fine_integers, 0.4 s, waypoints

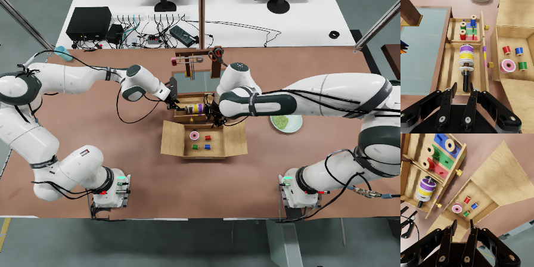R 272 -35 197, -21 26 -94, -75 -66 -1, 40. L 443 157 100, 3 -46 -89, -100 -7 0, 38. Camera -110 8 1027, 37 1 -93, 0 -100 -1
27243,-3530,19733,-26943,12177,4531,3969,44303,15737,10002,20308,-18928,4884,3843

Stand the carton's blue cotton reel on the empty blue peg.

26508,-2421,17560,-29366,6897,5470,3970,44248,15834,10092,20308,-18927,4884,3821
